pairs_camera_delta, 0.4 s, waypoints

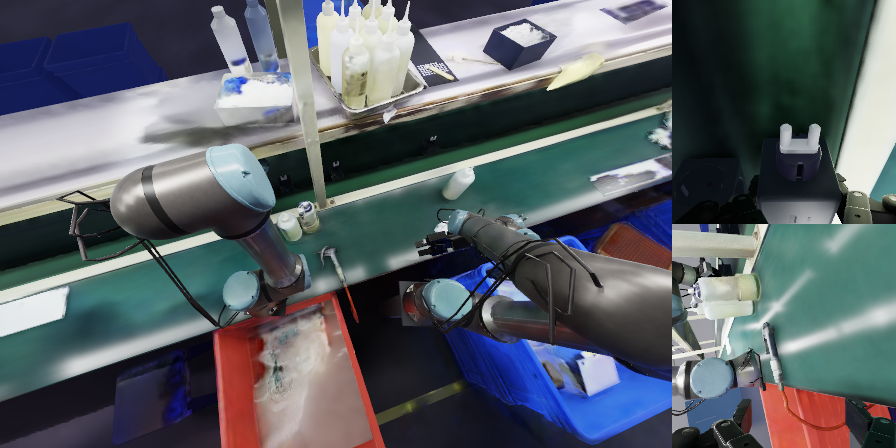R 303 96 791, -90 30 32, 43 46 78, 80. L -435 -59 950, -53 50 69, 30 87 -39, 59. Camera 873, -2 -41 -91

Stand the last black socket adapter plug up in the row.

R: position x=+0 y=+0 z=+0 rotation rx=+0.0 ry=-0.1 rz=+0.0 grip=+1 | L: position x=-3 y=-4 z=-15 rotation rx=-1.9 ry=-4.7 rz=+2.1 grip=-40
